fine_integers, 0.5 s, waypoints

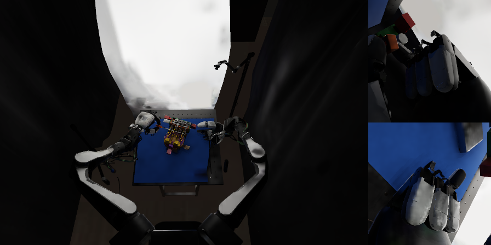R 523 -117 75, 59 81 -1, 4 -2 100, 43, tips 46 108 68, 49 40 74, 27 75 4, 40 74 -11, 54 71 -26. L 527 120 98, 0 -87 -49, 83 -28 48, 10, tips 31 -92 69, 27 -57 71, 13 -73 13, 26 -76 -3, 41 -77 -14. Camera -139 -24 1206, 53 0 -85, 0 -100 0
52303,-11745,7461,6547,18658,18775,4305,4603,10827,6752,4912,4015,7357,2717,7478,355,4020,7436,-1087,5388,7103,-2580,52708,11986,9763,18902,10125,-5925,1018,3124,-9239,6860,2742,-5737,7120,1326,-7290,1348,2634,-7620,-254,4144,-7688,-1450

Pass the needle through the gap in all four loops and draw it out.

53109,-9747,8061,6562,18649,18884,5024,4610,10752,6741,4914,4085,7340,2717,7478,354,4020,7436,-1088,5387,7103,-2580,55228,18478,9763,18863,10149,-5550,0,3121,-9268,6870,2744,-5726,7125,1317,-7290,1337,2633,-7620,-255,4143,-7688,-1452
